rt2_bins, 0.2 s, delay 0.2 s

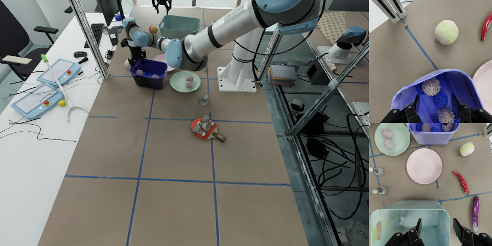R 558 -346 316, 0 -1 -100, 98 -19 0, 70. L 705 34 129, 0 0 -100, -59 -80 0, 69. Camera 369 1119 988, 0 -58 -82, -100 -2 1

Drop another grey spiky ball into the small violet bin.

0 128 128 128 128 128 128 51 102 128 148 128 128 128 51
